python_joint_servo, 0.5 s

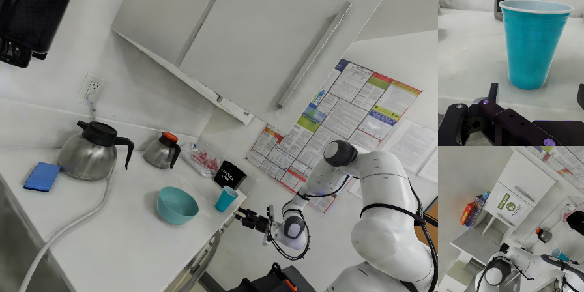R joints -30 42 -12 -132 106 97 7, 502 -147 44, 81 54 -21, 56 -83 2, 89. Camera 54 670 431, 71 -69 -15, -53 -66 53
arm.servo_j([-0.522, 0.740, -0.213, -2.296, 1.852, 1.687, 0.117])
arm.gripper.move(0.089)

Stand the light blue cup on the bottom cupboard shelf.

arm.servo_j([-0.538, 0.738, -0.198, -2.295, 1.869, 1.660, 0.138])
